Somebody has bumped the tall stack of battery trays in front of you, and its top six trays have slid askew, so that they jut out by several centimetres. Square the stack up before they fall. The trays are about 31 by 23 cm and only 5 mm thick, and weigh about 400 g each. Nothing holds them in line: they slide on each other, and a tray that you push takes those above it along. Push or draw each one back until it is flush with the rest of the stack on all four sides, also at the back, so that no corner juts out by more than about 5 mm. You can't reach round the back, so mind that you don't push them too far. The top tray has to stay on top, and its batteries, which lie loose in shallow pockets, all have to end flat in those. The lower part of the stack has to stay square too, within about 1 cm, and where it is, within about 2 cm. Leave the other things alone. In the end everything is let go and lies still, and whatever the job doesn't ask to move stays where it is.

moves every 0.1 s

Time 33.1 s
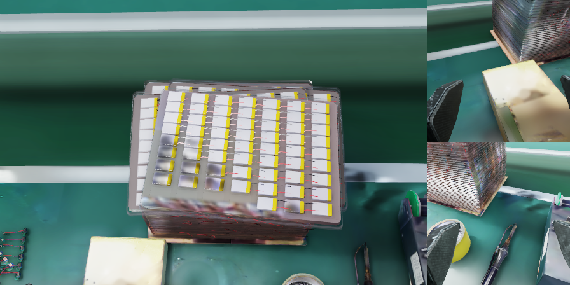C560 R570686292464529589593506536082e555693228 L430690293538526589592496462082e444697230

R500497504499500501500 L501496505499500499500
R500494508499499501500 L501493509498501498500
R499491511498498502500 L503490512498502498500
R498490512498498502500e517490501 L504489513498502498500e482489501
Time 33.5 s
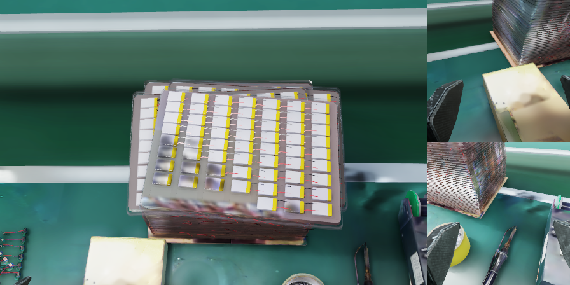C560 R571684295463530588593507536082e558692230 L430687296538527588592494462082e440696232

R498491512498498503500e517488500 L503489513498502498500e482487501
R496491511498498503500 L505489513498503497500
R498492511499499503500 L503490513499502496500
R498492511499499503500 L503491512498501497500
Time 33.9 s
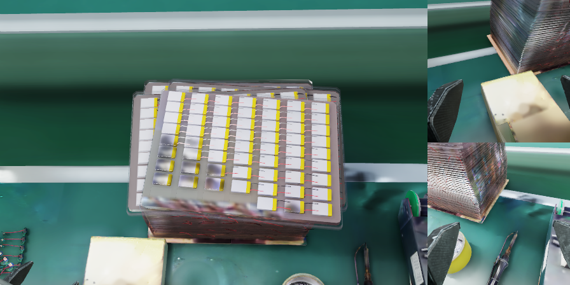C560 R570681299461531587592511537082e563689231 L431684301541529587591491460082e435693234

R498492511498498503500 L503491512498501497500
R498491512498498503500 L504491513497501497500
R498492512498499503500 L504491514497501497500
R498492512498499503500 L504492513497501497500
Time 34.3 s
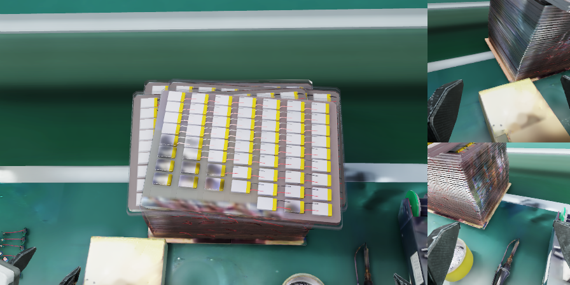C560 R570679303459532585591514539082e567687236 L433681306543530585590487459082e430691240

R498492511497499502500 L504492513497501497500
R499492511498499502500 L503492512498501498500
R498493511498499503500 L504492513498501498500
R498492511498498503500 L504492513498501498500e491489512
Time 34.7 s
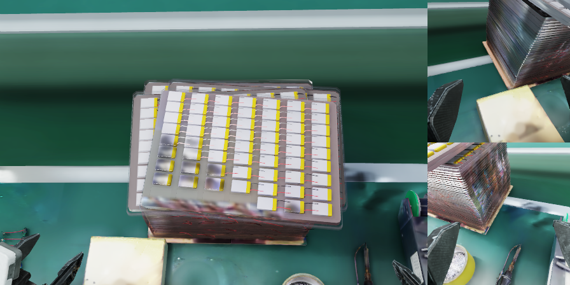C560 R569676307457533584590517539082e571685241 L434678310545531584590484458082e427688246

R498492512498498502500 L505492514497502497500e490488512
R498492512498499502500 L506492513497502497500
R497492512498499503500 L506491514498502497500
R497492512497499503500 L505492514498501498500
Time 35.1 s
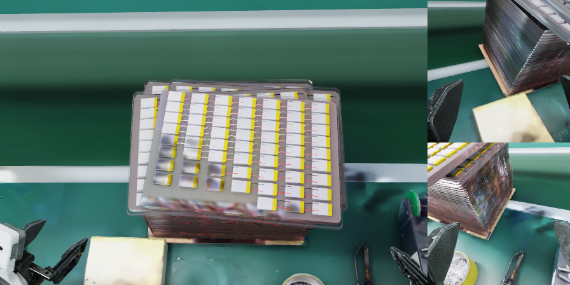C560 R568674312455534583589520540082e573683246 L436675315547532582588481457082e424685251

R498493511498499502500e508488509 L505492513498501498500
R498493512498498502500e508488508 L505493513497501498500
R496492512498498503500 L505493513497501498500
R496491514499498503500 L506493514497501497500e495488511
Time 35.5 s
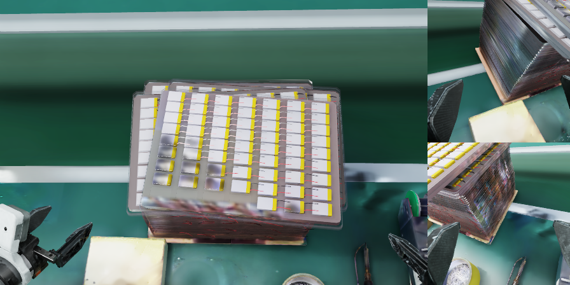C560 R567672316453535581588524541082e576679250 L438673320549534580587477457082e423682257

R496492513498499502500 L506493514498501497500e495487509
R497493513498499502500 L508491514499502497500
R496492512498499502500 L508489515500502498500
R497493512498498502500e505488507 L506491514499502498500
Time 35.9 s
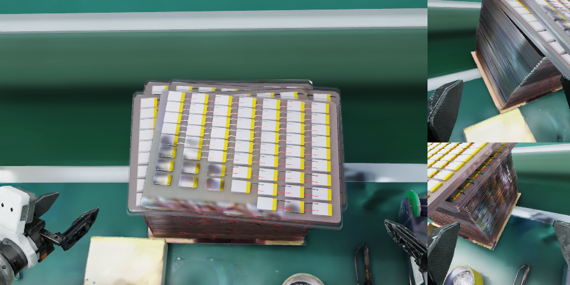C560 R566670320451537579587527541082e577677255 L441671325552534579585474455082e422679261

R496493512e505487506 L506493513498502498500
R495492513500498502500 L506494514498501498500e497487508
R494491514500498503500 L507493514498501498500e496485507
R495490514500499502500 L508491514499502497500
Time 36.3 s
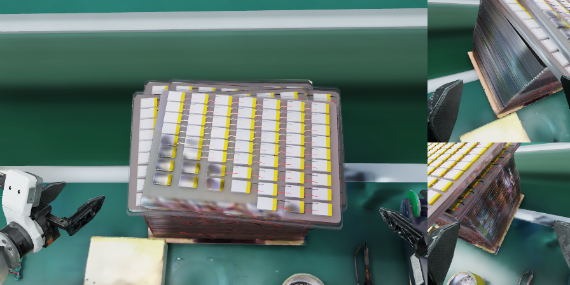C560 R564669324449537577586530542082e578674258 L442671329553537577585471456082e422675264

R496491513499499502500 L509489515499502497500
R496492513498499502500e503486508 L507490515
R496493513498499502500e504485506 L507491514499501498500
R494492513500498503500 L506494514e498486506
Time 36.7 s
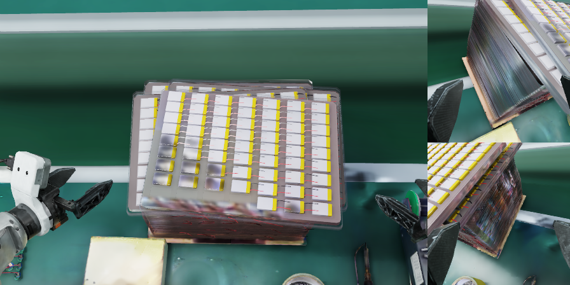C560 R563668329447539575584534542082e578670262 L446669335556537574583467454082e422672269

R493491514501498503500 L507494514499501498500e498484505
R494491514501498502500 L508492515499502497500
R495491514500499502500 L509490516500502496500
R496492514 L507491515500501497500
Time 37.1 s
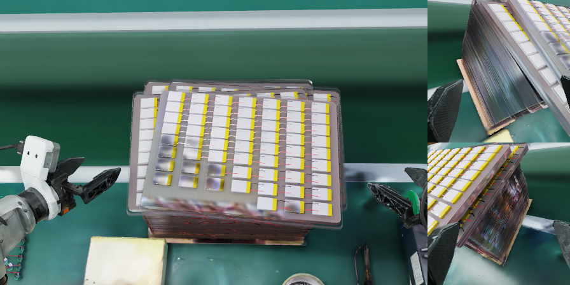C560 R560667334444539573582537543082e578668266 L449668340559538572581463453082e423668272

R497493514500500501500e500488508 L506492515500500498500
R497493513500499501500e501487507 L505493514500500498500
R496492509 L503493511e501490506
R496491509 L503493510e501491504
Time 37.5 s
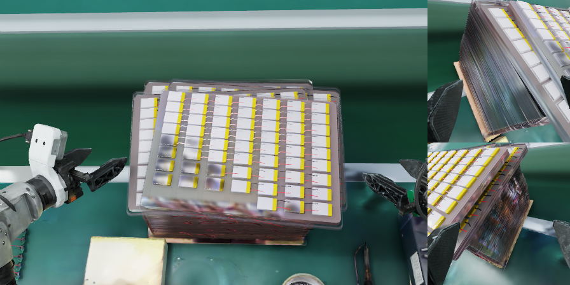C560 R559668338443540572582539542082e577665268 L451669344559539571580461454082e424666276

R496491509 L505491510
R496490510 L506489510503501499500
R497492509 L504490510
R498492508 L503491509
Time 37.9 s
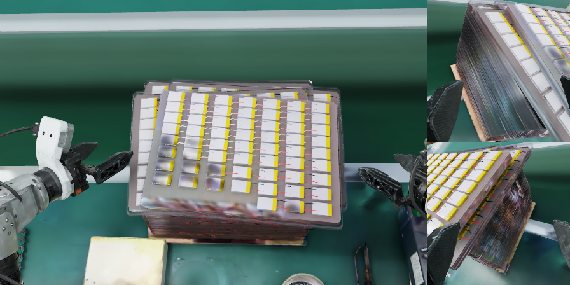C560 R558668340442540571581539543082e577664270 L453668346560539570579461453082e425665278

R499492508 L502491509503499499500
R499492508 L502490508503499499500
R499492507 L501489508503499500500
R498491507 L501489507503499500500
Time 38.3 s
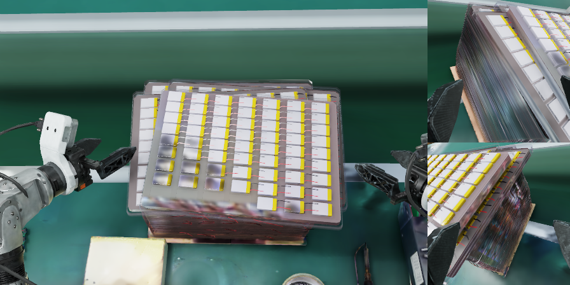C560 R557668342442540571581540543082e576664272 L454669348560539570579460454082e426664280

R498490507503501500500 L502490507503499500500
R499490507503501500500 L502489507504500499500
R499491506e500494502 L502489507504500500500
R499492506e500494502 L502489507504500500500
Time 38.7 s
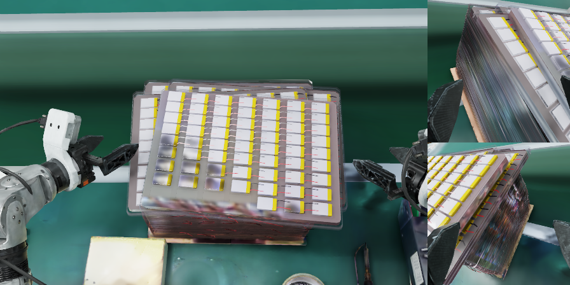C560 R557669344444541572582539542082e576664273 L455669350560539570580460454082e427664281

R497490506503499501500 L503488507504500499500
R497488506504499501500 L502488507504499499500
R497488506504500501500 L502488507503499499500
R498489506504500500500 L502488507503499500500
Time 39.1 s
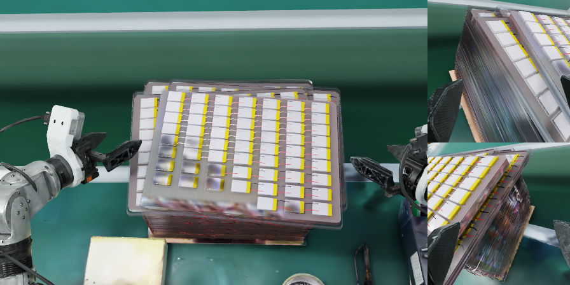C560 R556669345443541571582539542082e575663274 L456669352560539570579460454082e428664282

R498489505504500500500 L501488506503500500500
R499489504503500500500 L500489504503500500500
R499489503503500500500 L500489502504500500500
R500489503503500500500 L500488502504500499500
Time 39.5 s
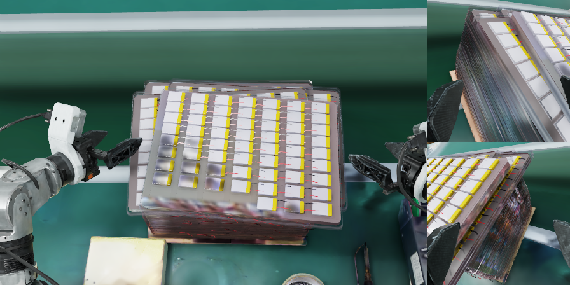C560 R555668346443541571581539543082e575663275 L456669353560540570580460454082e428663283

R500490502503500500500 L501487502504500499500
R500490502503500501500 L500487502504500499500
R500492501 L500490501503500499500
R501494501 L500494501
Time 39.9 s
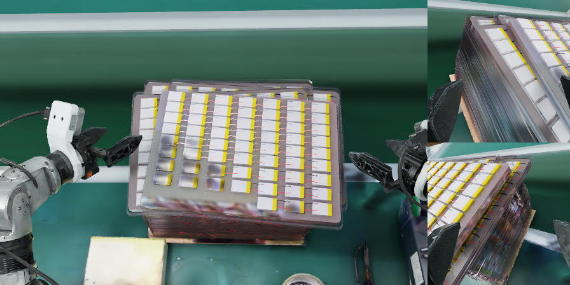C560 R555667346443539572581539543082e575662275 L456667353560538570579461453082e428663283

R500496500 L500496501
R500498500 L500498500
hold
hold
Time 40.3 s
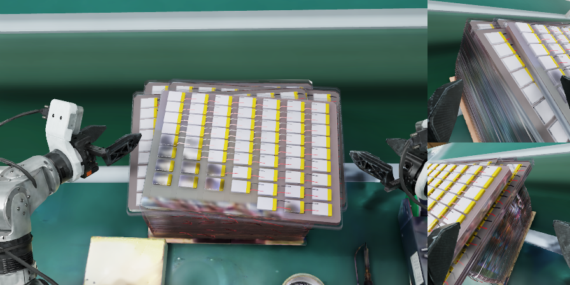C560 R555666346443538572581539544082e575662275 L456666353560537571579461453082e428663283

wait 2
R500503501 L500504501
R501506502 L501508501
R500509503 L502510502
R500512503 L503511501
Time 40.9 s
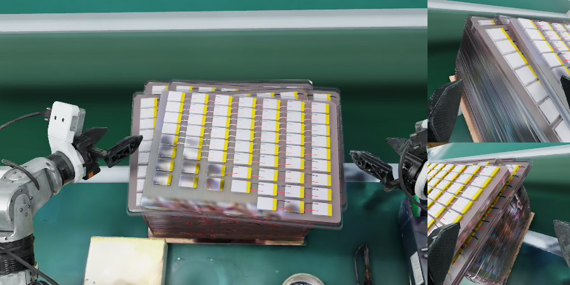C560 R555667347443538573581538544082e575663275 L456668353560537571579461453082e428664283

R500512502 L502508502
R500510502 L502508501
R500509502 L502507502
R500508502 L501506501
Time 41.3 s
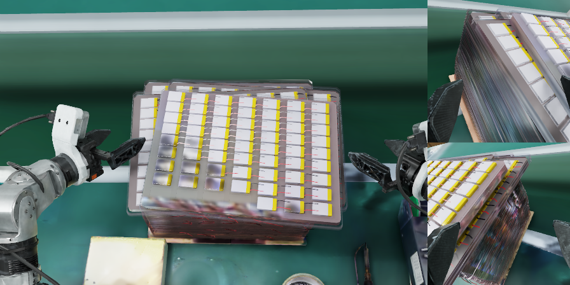C560 R556669347443538573581538544082e575664275 L457671354560537571579461453082e429666283

R499508501 L501505501
R499509501 L501507500
R498509501 L502508500
R498508502 L502507501
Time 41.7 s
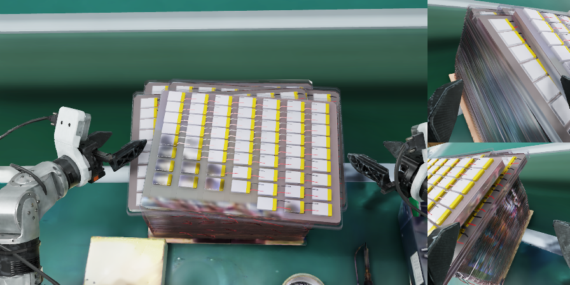C560 R556671348443538573581539544082e574665275 L457673354560537571579461453082e429667283

R498508501 L502506501
R499508501 L501506501
R499508501 L501506501
R498508501 L501506500
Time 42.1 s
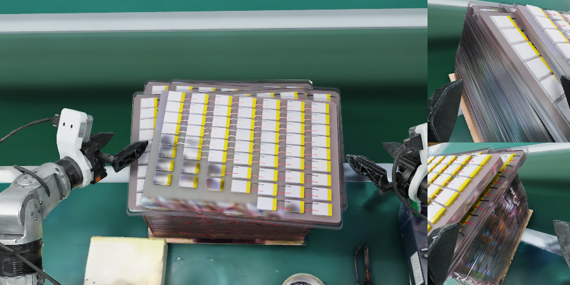C560 R555672348443538573581538544082e574666275 L457674354560537571579461453082e429668282

R498508501 L502507500
R498508500 L502507500
R498505500 L501504500
R498504500 L500504500
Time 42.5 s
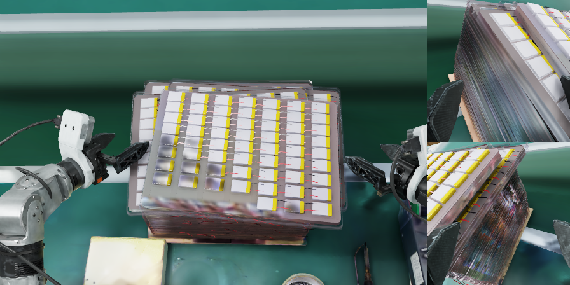C560 R555674348443538573581539543082e574666274 L458675355560536571579461453082e429669282

R498503500 L500504499
R498503500 L500504499
R498502500 L500504499
L500504499
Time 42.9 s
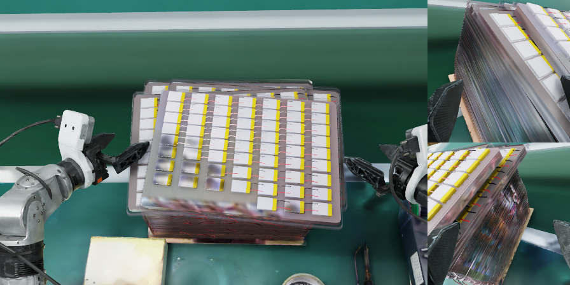C560 R555674348443538573581539544082e574667275 L458675355560536571579461452082e429669282

L500504499
L500503499
L500503499
L501503499
L501503499
L501503499
L501503500
L500503500
L500503500
L500503500
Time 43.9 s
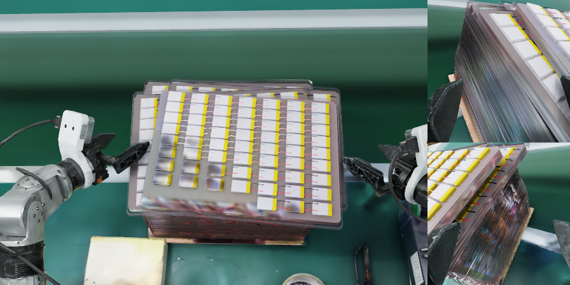C560 R555675348443538572581539544082e574667275 L458675355560535571579461452082e429669282

L500502500
hold
R495500501 L504505499
R489501501 L509508499
R487500500501498501500 L511507498500501500500
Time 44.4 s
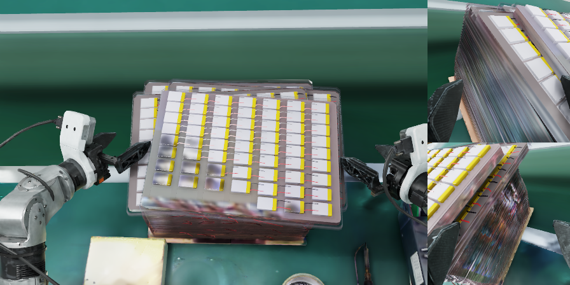C560 R553675349444539573582538543082e573668275 L458675355560534573579462452082e429670282

R488497498501497503500 L511507496498503499500
R488496497501496504500 L512508495497504498500
R485494497501494505500 L514508494497506497500
R481492496501493506500 L516508493498507496500
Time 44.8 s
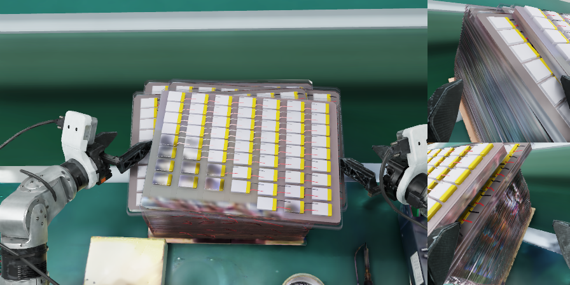C560 R552676349443539573582538543082e573669275 L459675355560533573580463452082e429670282

R477491495501491507500 L519508492498508495500
R473489494502489508500 L522507491497509495500
R468488494502488509500 L525507490496510495500
R463486494503486510500 L527504489496511494500
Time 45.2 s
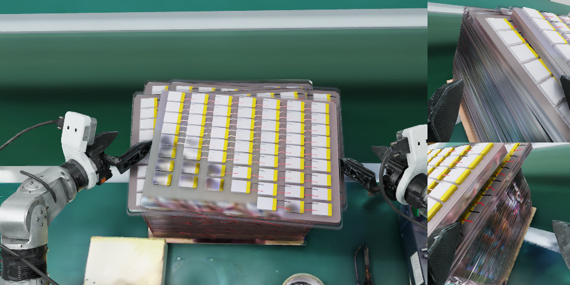C560 R552676349443539573582539543080e573669275 L459675355560532573579462451082e429671282

R459484494503485511500 L528500488497512493500
R456483494504484512500 L529498487497513493500
R454482497504483511500 L526498487497513493500
R453480499504483511500 L523498487497513493500
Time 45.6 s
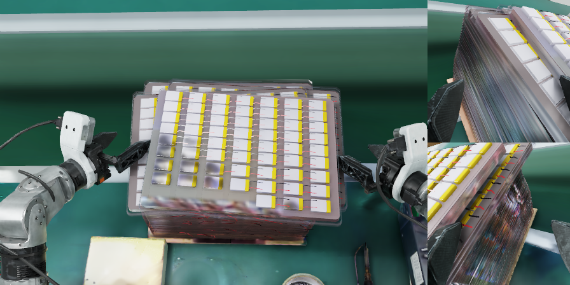C560 R551676350444539573582540542079e572669276 L458675355560532573579461452081e429670282

R452480500504483511500 L522498487498513494500
R453481500504484510500 L522497487498513494500
R452482500505484510500 L522497487499513494500
R452482501505483510500 L521497488499513494500
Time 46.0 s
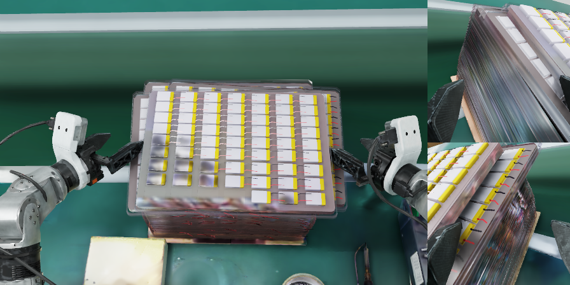C560 R548676353443539573581541541079e570669279 L455675355560533572579461452080e428669281

R452481501505483510500 L521497489499513494500
R451481501505483510500 L520498489499513493500
R450481500505483510500 L520498489499512494500
R453480497505483509500 L522497490500512494500
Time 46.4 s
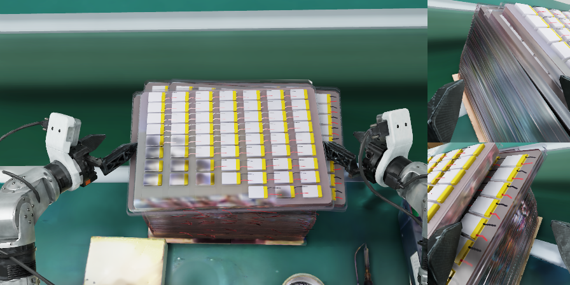C560 R546676357443538573581541542079e568668282 L453675354562533571578460451080e428668281

R456481493504483509500 L524497491500511494500
R457481491504483509500 L526497491500511494500
R460481491504484509500 L523497492499510495500
R463482492504486508500 L521498492499509496500
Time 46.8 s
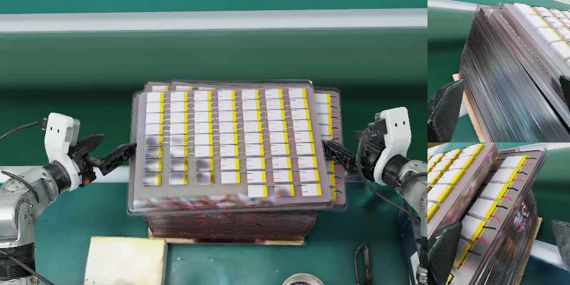C560 R546676357444538573581540542079e568668282 L453675354562533571577460451080e427668281

R466483492504486507500 L519498493499508496500
R468483493504487507500 L518498494500508497500
R470484493503488506500 L516498494500507497500
R472485494503488506500 L515499494500506497500
R474485494503489505500 L514499495499506498500
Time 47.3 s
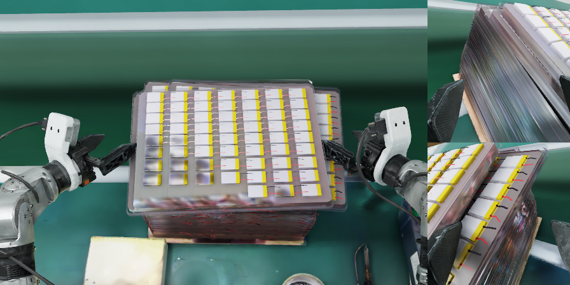C560 R546676357444539573582540542079e568668282 L453675354562533571578460451080e427668281

R475486494503490505500 L513499495499505498500
R477486495503490505500 L512500496499505498500
R478487495503491504500 L510500496500504498500
R479488495503491504500 L509500497500504498500
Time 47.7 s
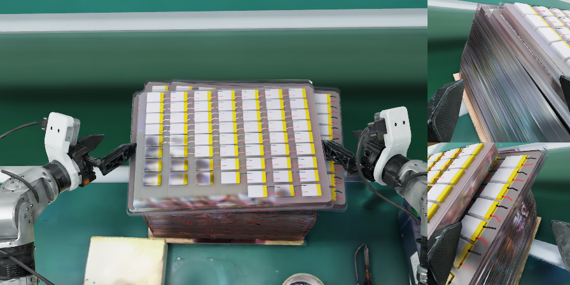C560 R546676357444539573582540542079e568668282 L453675354562534571578460451080e427667281

R481488496503492504500 L509500497499504499500
R483489496503493504500 L508501497499503499500
R484489497502493503500 L507501498
R486489497502494503500 L506501498499502499500
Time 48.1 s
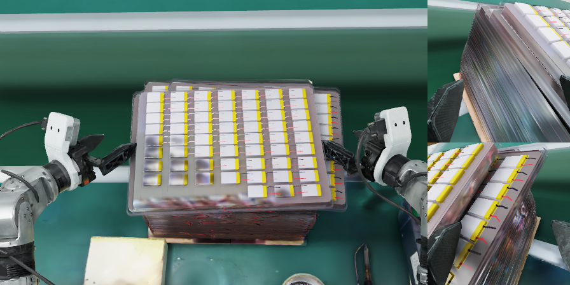C560 R546676357444540573582539541079e568668282 L453675354562534571578460451081e427667281

R487490497502494503500 L506502498
R486490497503494503500 L506501498
R486490497502494503500 L506501498
R486490497502494503500 L506501498
R486490497502494503500 L506501498
R486490497502494503500 L506501498
R486490497502494503500 L506501498
R486490497502494503500 L506501498
R486490497502494503500 L506501498
R486490497502494503500 L506501498
R486490497502494503500 L506501498
R486490497502494503500 L506501498
R486490497502494503500 L506501498
R486490497502494503500 L506501498
R492492498502495502500 L505502499500501500500
R497494499502496502500 L503502499500500501500
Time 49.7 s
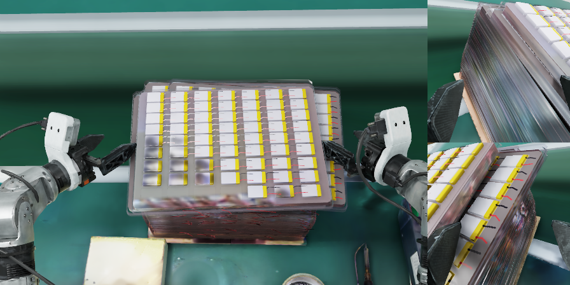C560 R546676357444540573582539542080e568667282 L453675354561534571578461452081e427667281

R503496500502497501500 L502501500500499502500
R508498501502499500500 L501502500
R509498502501501498500 L501502500499499501500
R507495502 L501502500
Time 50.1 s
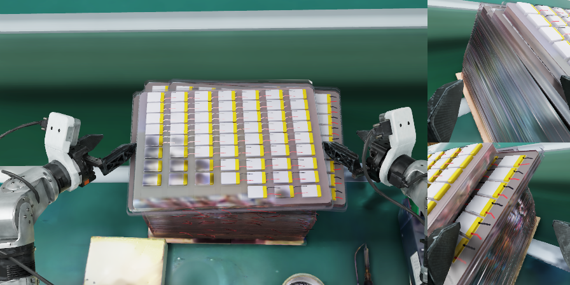C560 R547676357442539572581539544082e569667282 L452675354560535572579462452082e427667281

R504491501 L501502500
R500493500 L502502500
R497497500 L502502500
R492499500501499501500 L504503499500501499500
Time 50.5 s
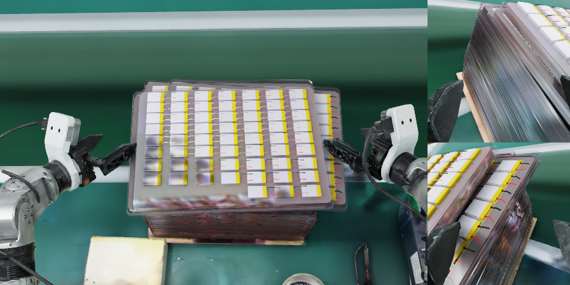C560 R548675357444540573582538543082e569666282 L452675354560535572580462453082e427667281

R487499499501497502500 L506504499
R486498498501496503500 L508504498500503498500
R486495497501496504500 L511503497499504497500
R482493496501495505500 L513502497499506496500
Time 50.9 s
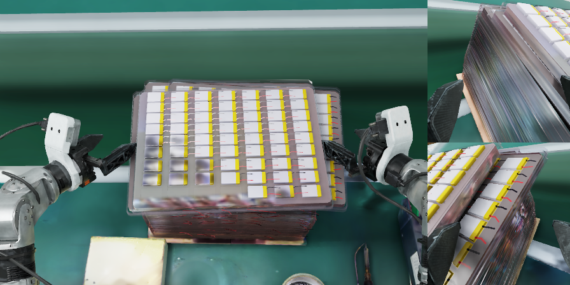C560 R546676357444539573582538543082e568667282 L452675354560534572579462452082e427668280

R478490496501493506500 L516501496499507496500
R472489495501490507500 L519500495499508495500
R467488494502488508500 L522499493499509495500
R467488494502488508500 L521499493500509495500
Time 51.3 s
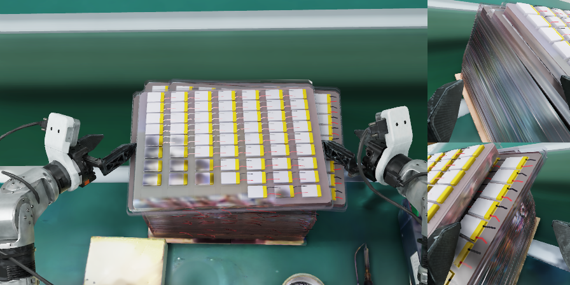C560 R546676357444539573582538542081e568667282 L453675354561534572579461452082e427668280

R463486493502487509500 L522498493500510494500
R457485493502485510500 L523497493500511493500
R452483492503484511500 L525497493500512493500
R452483491503483511500 L525497493500511494500
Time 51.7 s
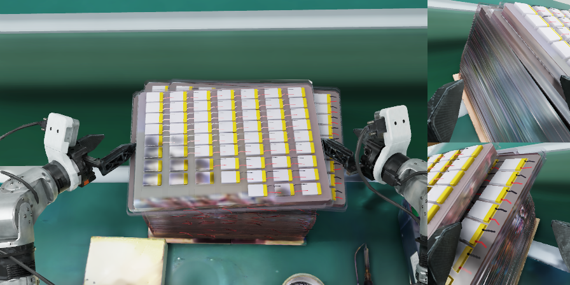C560 R546676358445539574583539541079e568668283 L453675354562533571577460451081e428668281

R450482491503482511500 L521496495500510494500
R446482491503482511500 L517496497500510494500
R447481491503482511500 L518495497500510495500
R449481489503481511500 L519495497501509496500
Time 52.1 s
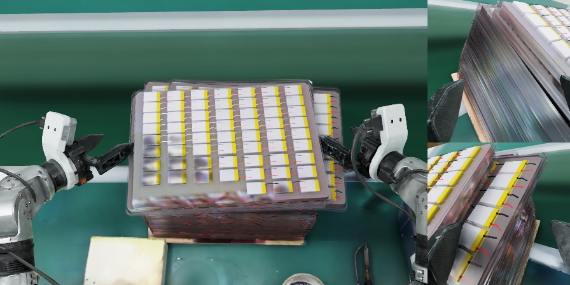C560 R545676359446539575583539540079e567668283 L452675354564533569576458450081e428667281

R455482488503482510500 L518495497501507497500
R459483489503483509500 L516495497501506497500
R462483490503484508500 L514495498501505498500
R465484490503485507500 L513496498501504498500
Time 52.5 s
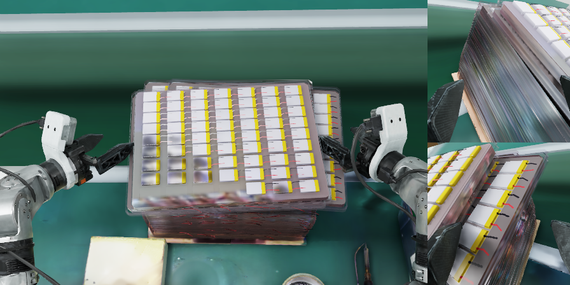C560 R545676359446539574583539540079e567668284 L452675354564533569576458450081e428666282

R467485491503486507500 L512496499501504499500
R469486491502487507500 L511496499501504499500
R470486492502487506500 L510497499501503499500
R472487492502488506500 L509497499501503499500
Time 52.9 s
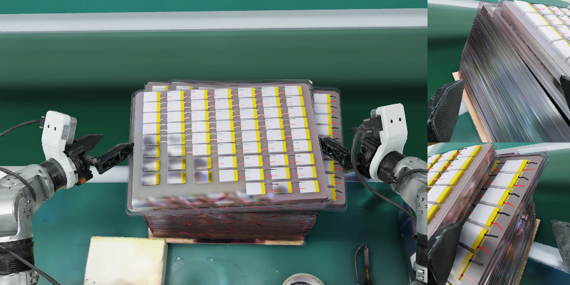C560 R545676358446540574583538540079e567668283 L452675354564534569576459450081e428666282

R474488493503489506500 L508497500
R476488494503490506500 L507498500501502499500
R477488494503490505500 L506498500
R479489495502491505500 L506498500501501500500
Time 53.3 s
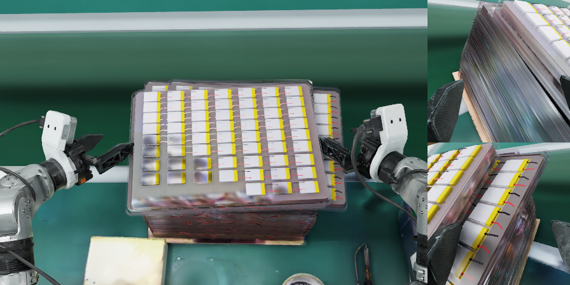C560 R545676358446540574583538540079e567668283 L452675354564534569576458451081e428666282

R480490495502491504500 L506500501
R481490496502492504500 L506500501501501500500
R483490496502493504500 L505500501
R485491497502493503500 L504500501501500501500
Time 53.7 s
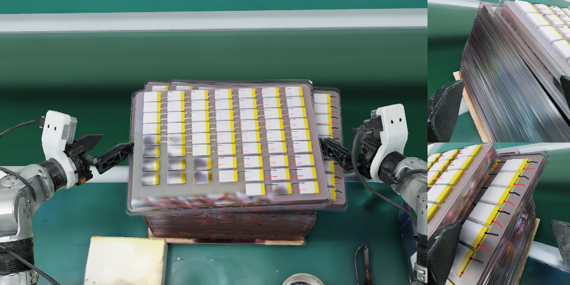C560 R545676358446540574583538541079e567667283 L452675354563535570577459451081e428666282

R486491497502494503500 L503501501
R488491497502494503500 L502501502
R488491498502495503500 L502501501
R487491498502494503500 L503500501
